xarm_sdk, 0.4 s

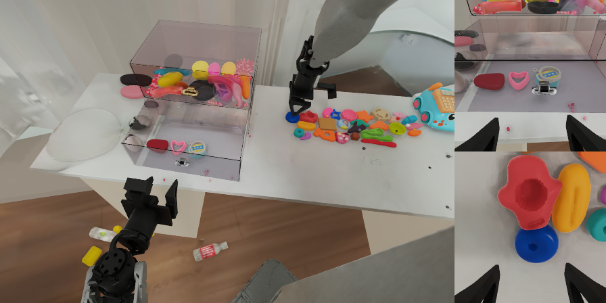R 426 -551 50, 4 2 -100, -55 84 -1, 60. L 473 -56 102, 57 -79 -25, -81 -58 0, 61. Base. Head -45 55. Camera 186 4 597, 41 -39 -82, -70 -71 0
right.set_servo_cartesian([425.9, -551.4, 50.3, -179.7, 2.4, -146.8])
right.set_gripper_position(566)
left.set_servo_cartesian([473.4, -55.8, 102.0, 179.0, -75.6, -53.3])
left.set_gripper_position(579)
base.move(0.0, 0.0, 0.0)
head.move(-44.9, 55.2)

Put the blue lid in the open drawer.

right.set_servo_cartesian([421.7, -550.4, 19.7, -180.2, 2.1, -147.0])
right.set_gripper_position(579)
left.set_servo_cartesian([473.4, -55.8, 102.0, 179.2, -75.5, -53.5])
left.set_gripper_position(592)
head.move(-44.8, 55.2)
